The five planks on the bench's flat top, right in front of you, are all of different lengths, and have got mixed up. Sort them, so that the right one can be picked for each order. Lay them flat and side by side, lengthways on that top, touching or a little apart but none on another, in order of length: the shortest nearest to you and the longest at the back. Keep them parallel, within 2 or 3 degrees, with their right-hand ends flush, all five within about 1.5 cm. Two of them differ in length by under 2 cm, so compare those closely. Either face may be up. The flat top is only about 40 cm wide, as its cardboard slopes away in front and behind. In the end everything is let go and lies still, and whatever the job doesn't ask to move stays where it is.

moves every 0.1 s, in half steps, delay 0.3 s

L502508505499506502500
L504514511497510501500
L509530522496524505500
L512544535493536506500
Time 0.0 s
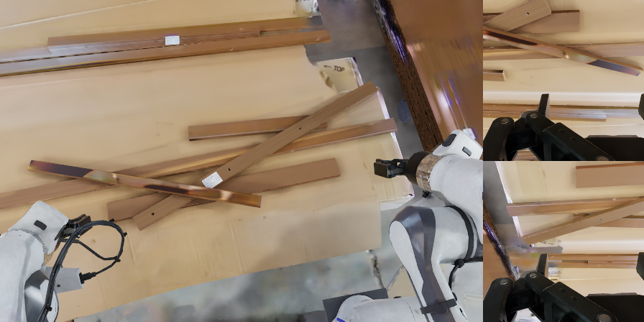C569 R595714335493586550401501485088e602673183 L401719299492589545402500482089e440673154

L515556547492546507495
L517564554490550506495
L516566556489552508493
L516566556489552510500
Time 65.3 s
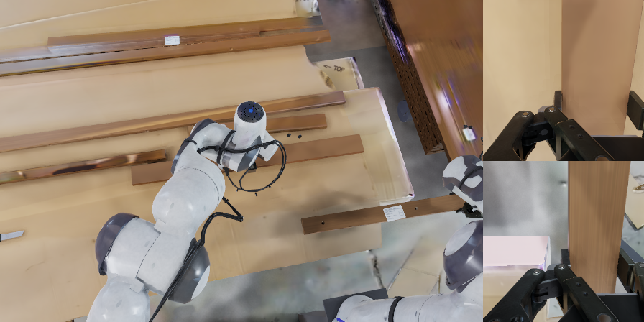C569 R668788328500600500516500401049e606649259 L508805369499600500483500599065e462682274

hold
hold
hold
hold
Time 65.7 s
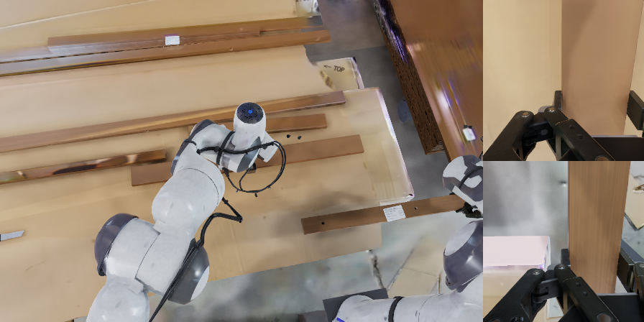C569 R668788328500600500516500401049e606649259 L507805368499600500483500599065e462682274

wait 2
L500514504
L502526505
L502536505
L501544507
L503550508
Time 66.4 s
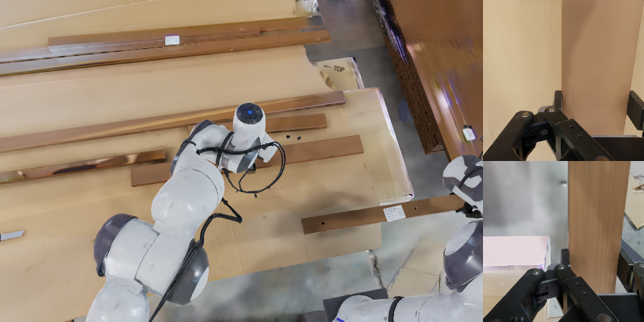C569 R668788328500600500516500401049e606649259 L507805368499600500483500599065e462682274

L503550508
L502538505
L499524502
L498514504
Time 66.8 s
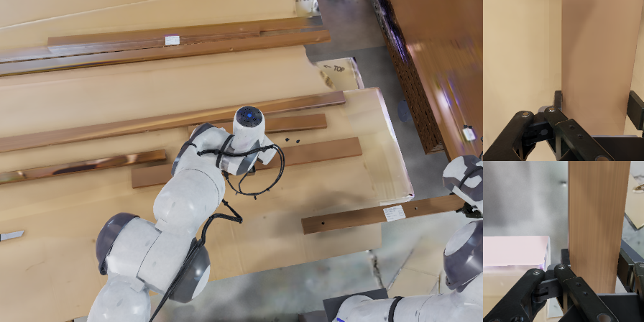C569 R668788328500600500516500401049e606649259 L507810367499600500483500599065e462683275

L500508504
L500506504
L500506504
L500506504
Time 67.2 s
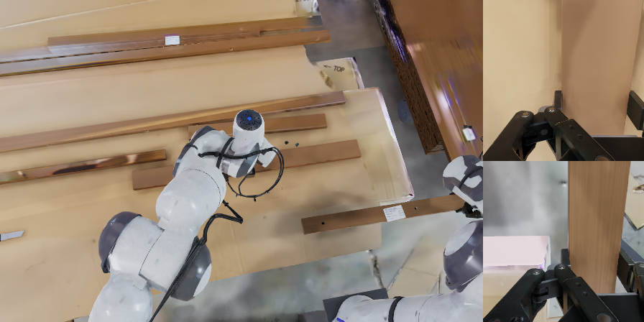C569 R668788328500600500516500401049e606649259 L507812367499600500484500599065e462685275

L500506504
L500506504
L500506504
L500506504500500500517
L500506504500500500517
L500506504500500500517
L501506503500500500513
L499510497
L498512495
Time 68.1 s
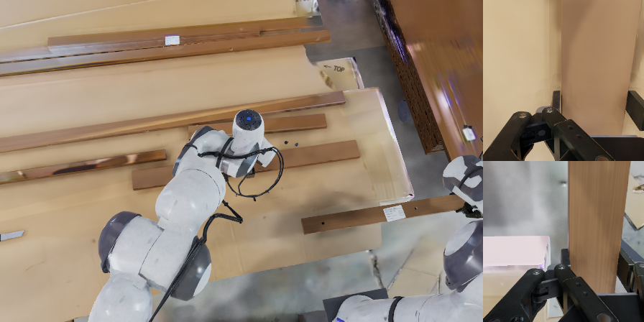C569 R668788328500600500516500401049e606649259 L507812368499600500483500599074e462685275

L498512495
L498512495
L497508496
L499504497
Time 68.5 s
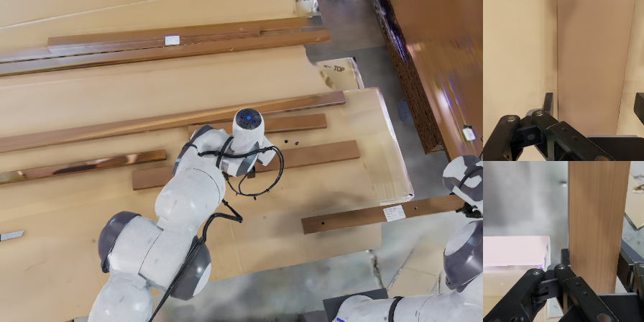C569 R668788328500600500516500401049e606649259 L507812368500600501483499599081e462685276

hold
L500484500
L499470497
L498440499
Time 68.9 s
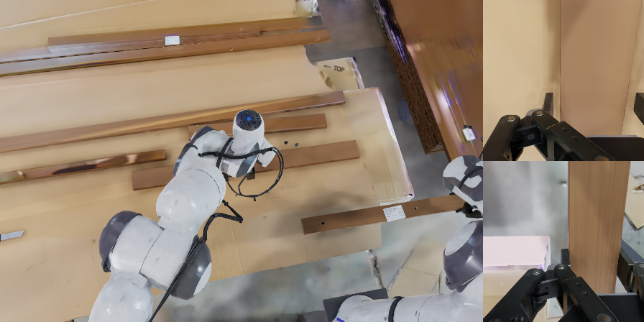C569 R668788328500600500516500401049e606649259 L507813368499600500483500599081e462685276

L498414499
L503414521498502495500
L511426543499502488500
L517454568500504482493
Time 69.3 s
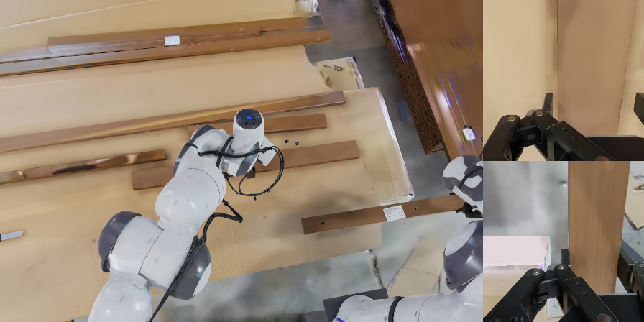C569 R668788328500600500516500401049e606649259 L507811368499600500483499599081e462685276

L522480581500506480493
L529500584499508478493
L537510590498508475500
L545514592498508475500
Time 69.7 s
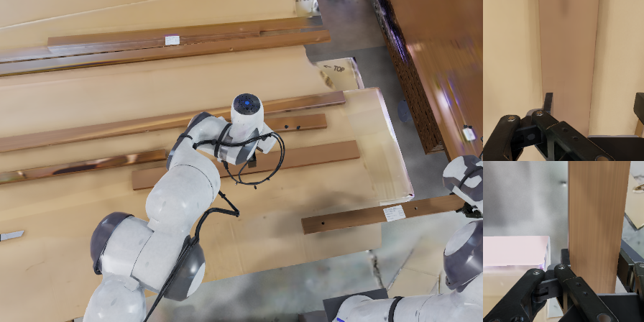C569 R668788328500600500516500401049e606649259 L508799375503600502483498599078e459683276

L546510590498508475500
L538506569499506479500
L536510559500506482493
L535512547500508482493
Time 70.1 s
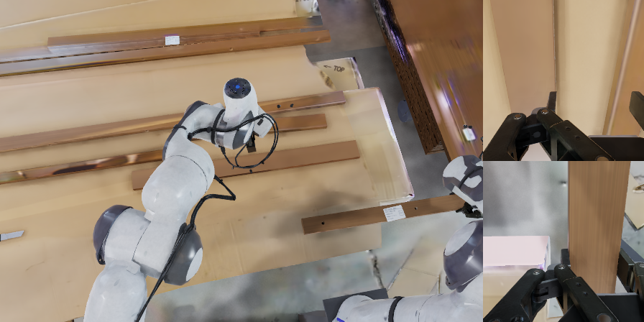C569 R668788328500600500516500401049e606649259 L510799387512599503485499599074e457692282

L535512543499508484494
L533512538499508484500
L529510533501508485500
L527506522500506487500
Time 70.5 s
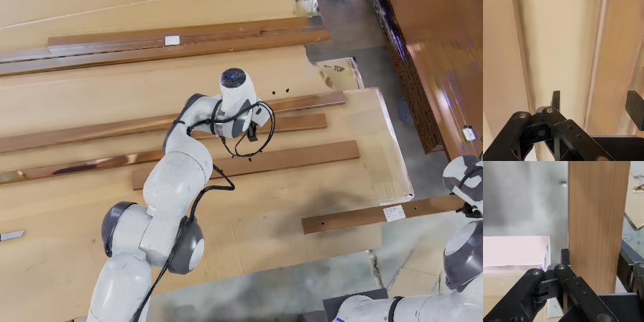C569 R668788328500600500516500401049e606649259 L513801397518598503486499599067e457703287

L524508514499506488500
L523510507498506490500
L522512504499508493500
L523514502499508493500
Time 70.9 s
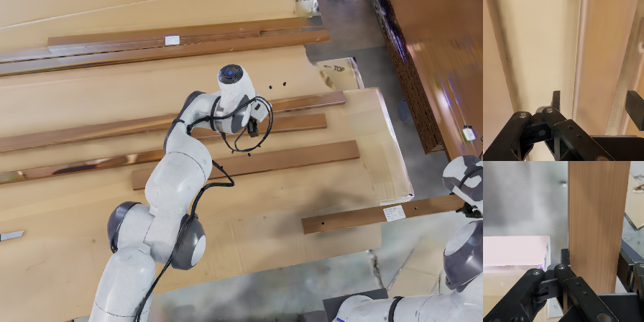C569 R668788328500600500516500401049e606649259 L514803401521598504486499599068e457710289

L522514501499506493500
L522508499499506493500
L522502499499506493500
L523498498499506493500
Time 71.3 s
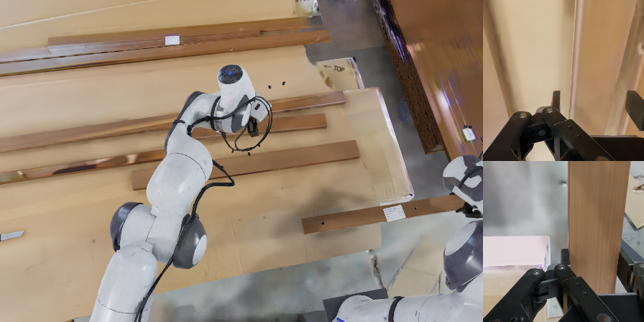C569 R668788328500600500516500401049e606649259 L514806402521598503486500599068e457714290

L521496497499506493500
L520496496499508493500
L520496494499508493500
L517496497498506495500
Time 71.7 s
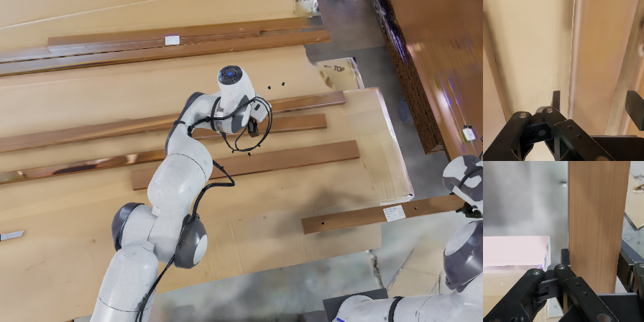C569 R668788328500600500516500401049e606649259 L514807402522598504486500599068e457715290

L512498497
L507500499
L504502500
hold
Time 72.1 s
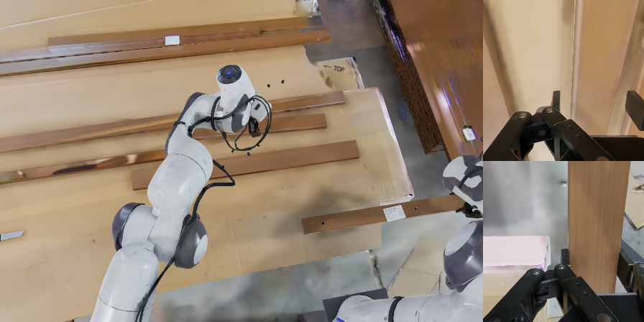C569 R668788328500600500516500401049e606649259 L516806402524597502488501599068e457716290

hold
hold
hold
hold
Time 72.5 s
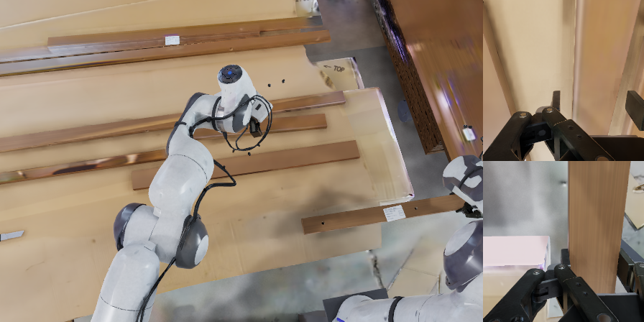C569 R668788328500600500516500401049e606649259 L517806402525597502489501599068e457717290

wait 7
L503508504
L503518508
L504526511
L504532511
L504528511
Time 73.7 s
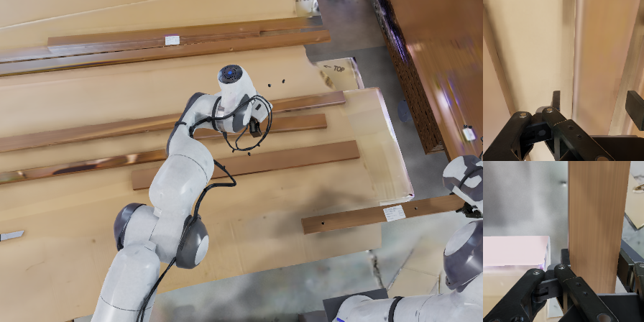C569 R668788328500600500516500401049e606649259 L517806402524597501489501599068e458718290

L503526508
L501522507
L501520507
L498514504
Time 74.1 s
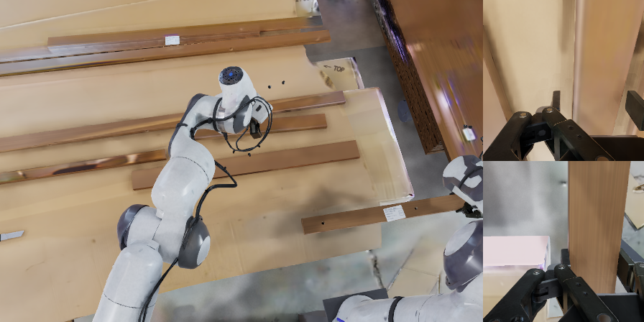C569 R668788328500600500516500401049e606649259 L517810402524597501489502599068e458722291

L497508501
L496504503
L496502503
L497502501
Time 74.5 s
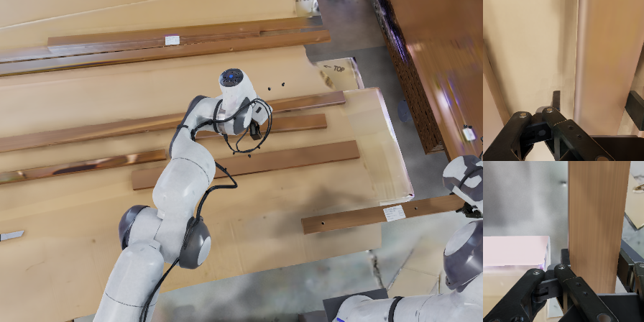C569 R668788328500600500516500401049e606649259 L517812402524597501489502599068e458723291

hold
hold
hold
hold
L496498498
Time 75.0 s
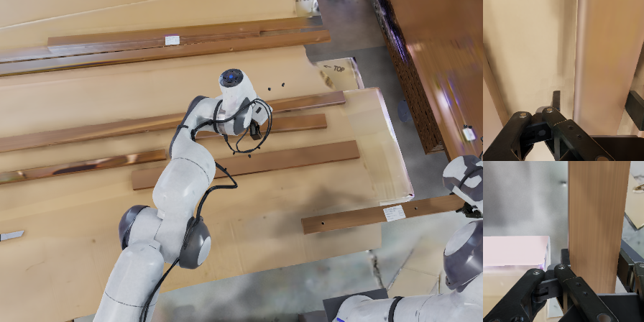C569 R668788328500600500516500401049e606649259 L517812402524597501489502599068e458723291

L496496498
L496496498
hold
hold
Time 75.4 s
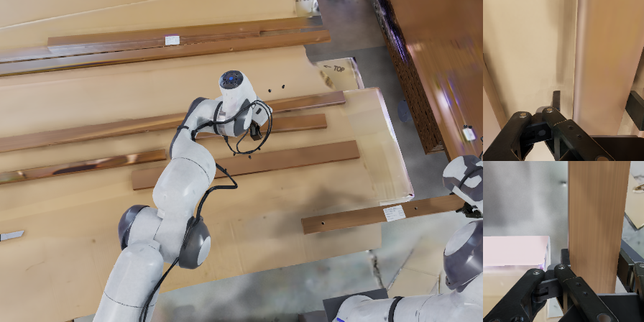C569 R668788328500600500516500401049e606649259 L517813402525597502489501599068e458722291

hold
hold
hold
hold
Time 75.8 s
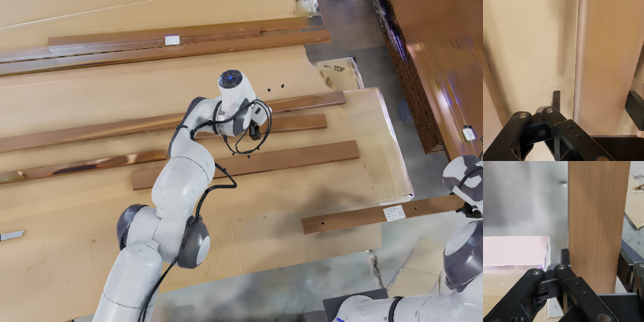C569 R668788328500600500516500401049e606649259 L517812402524597502489501599068e458721291

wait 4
L501502503500500500460
L501502503502500501460
L499502502502500501460
L499504497500500500460
L499504497500500500460
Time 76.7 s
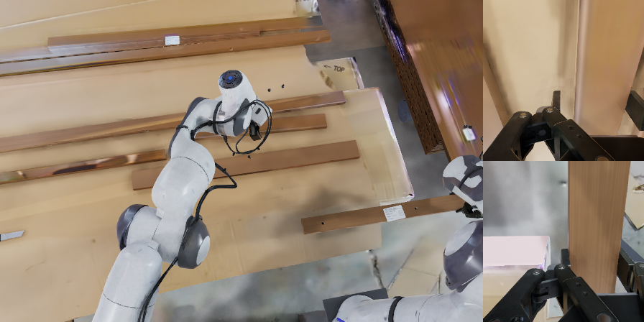C569 R668788328500600500516500401049e606649259 L517812402525597502489501599060e458721291

L499504497500500500460
L499504497
L499504497
L499504497
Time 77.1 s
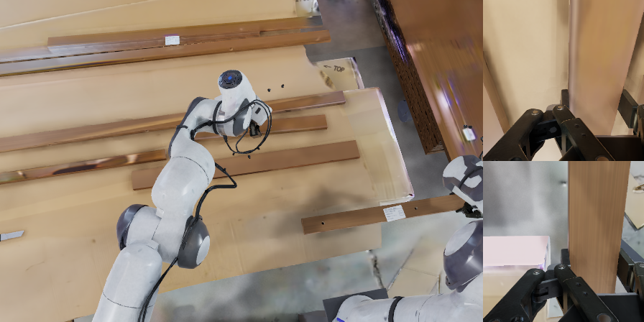C569 R668788328500600500516500401049e606649259 L517812402525597503489500599052e458720291

L499504497
L499488497
L498474495
L497440492
L499406488
L509394471
L520394452
L531422429499496502490
L540448415498494504490
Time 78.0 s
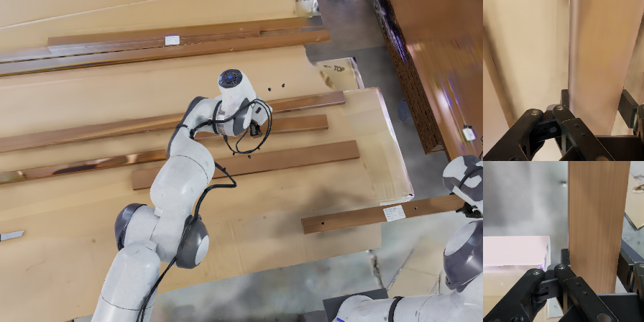C569 R668788328500600500516500401049e606649259 L518808401525597503489500599052e458716290

L541470409498492504490
L541478409498492504490
L539478412499490502490
L536474418501490503490
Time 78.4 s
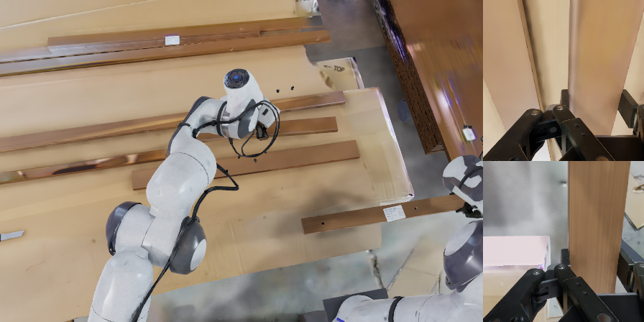C569 R668788328500600500516500401049e606649259 L525800391526597502490500600052e458701286

L537470420502490501490
L537466420502490501490
L538466423502490501490
L538466423502490501490
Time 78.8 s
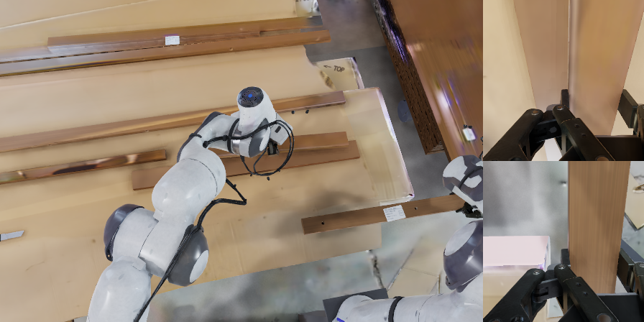C569 R668788328500600500516500401049e606649259 L533801378525597502490501599052e461692281

L538468425502490501490
L535468430502490501490
L522468453502490501490
L516478466502490501490
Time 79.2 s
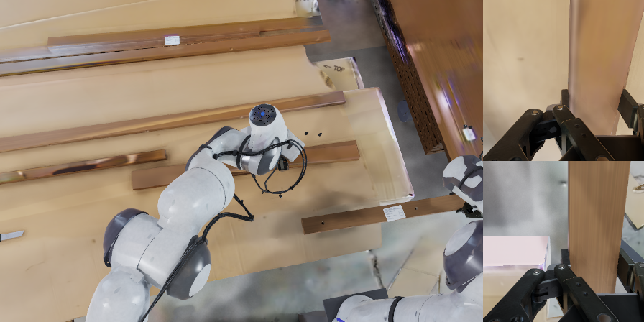C569 R668788328500600500516500401049e606649259 L540801365525597502489501599052e463686276

L512484479502490501490
L509490485502490501490
L510492487503490499490
L510488494504490500490
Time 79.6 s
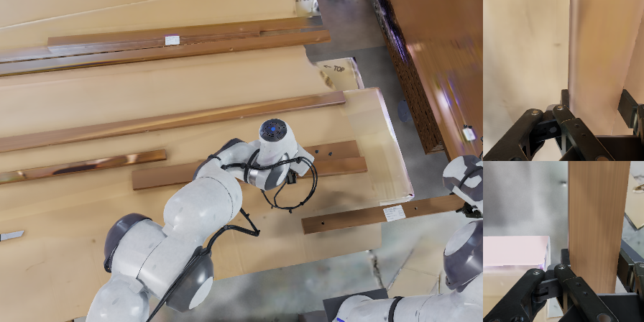C569 R668788328500600500516500401049e606649259 L545801356525597501488502599052e465682272

L508486502504490500490
L504486506504492500490
L501488512503492499490
L499492515503492499490
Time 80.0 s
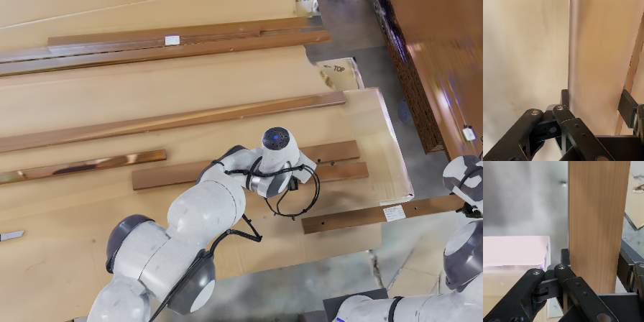C569 R668788328500600500516500401049e606649259 L546804352524597502487502599052e466682272

L501494516503492499490
L502492519503492499490
L504488520503492499490
L505486522503492499490
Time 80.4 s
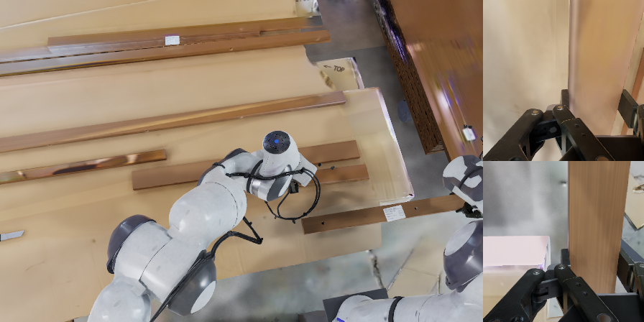C569 R668788328500600500516500401049e606649259 L546806351524597502487502599052e466682271

L505482522504492500490
L505482522504492500490
L505482522504492500490
L504484520502494501490
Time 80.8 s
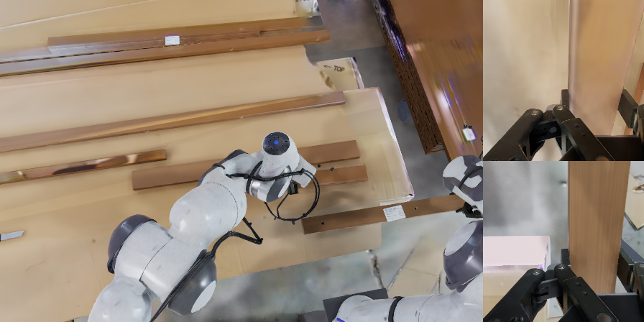C569 R668788328500600500516500401049e606649259 L546807351524597501487502599052e466682272

L503486517
L501490512
L500496504
hold
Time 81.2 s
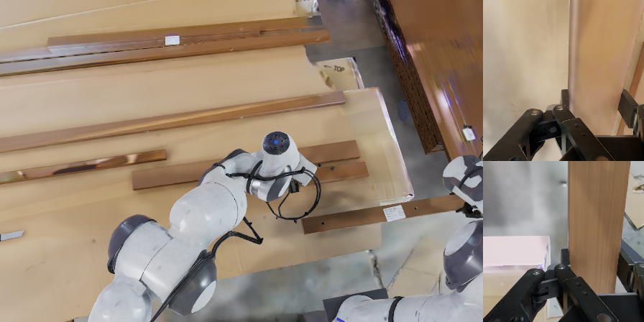C569 R668788328500600500516500401049e606649259 L547805353525597504484501599052e466682271

L497502496
L497502496
hold
hold
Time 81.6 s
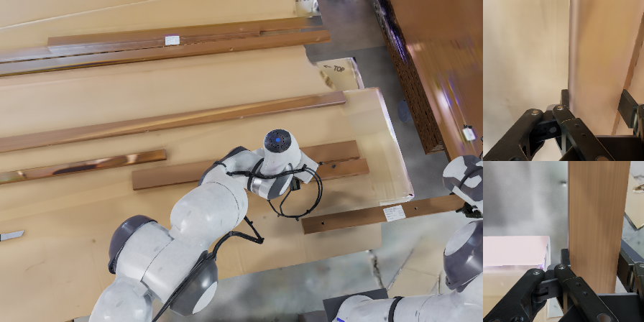C569 R668788328500600500516500401049e606649259 L547804353524597504483500599052e467682271

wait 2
L502516505
L505532509
L505546509
L506556510
L504542506
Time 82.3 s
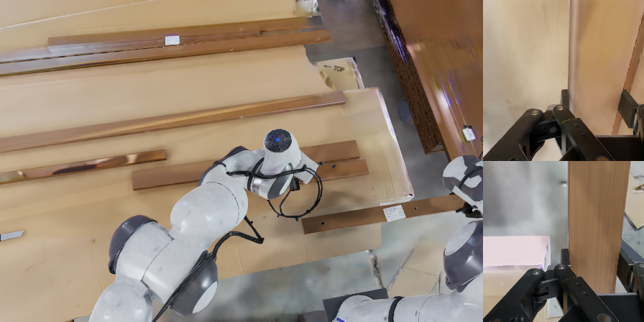C569 R668788328500600500516500401049e606649259 L547805353524597503483501599052e467683271

L503524504
L503510504504500495490
L503502504
hold
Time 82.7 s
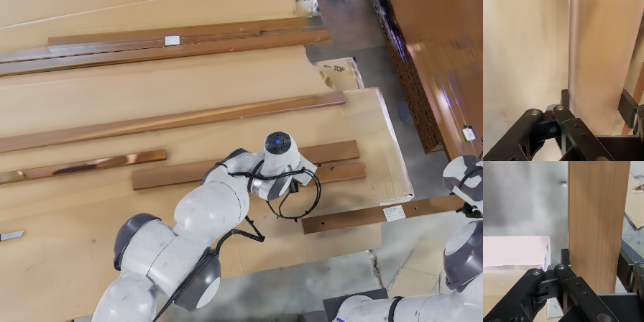C569 R668788328500600500516500401049e606649259 L546812353523597502483502599052e468686273

hold
hold
hold
hold
